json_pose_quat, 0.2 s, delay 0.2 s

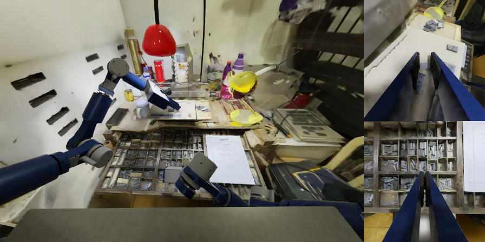R 397 -16 -47, 56 -3 -83, -5 -100 0, 1. L 637 25 148, 22 -70 -69, -94 -34 5, 18. Base. Head 0 42. Camera 113 -2 513, 75 0 -66, 0 -100 -1
{"right": {"position": [0.397, -0.016, -0.047], "rotation": [0.007, 0.955, -0.025, 0.295], "gripper": 0.001}, "left": {"position": [0.637, 0.025, 0.148], "rotation": [0.246, 0.757, -0.520, 0.311], "gripper": 0.018}, "base": [0.000, 0.000, 0.000], "head": [0.000, 0.731]}

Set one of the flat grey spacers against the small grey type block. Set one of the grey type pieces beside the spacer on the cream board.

{"right": {"position": [0.397, -0.015, -0.047], "gripper": 0.000}, "left": {"position": [0.639, 0.028, 0.147], "rotation": [0.245, 0.756, -0.521, 0.312], "gripper": 0.015}}
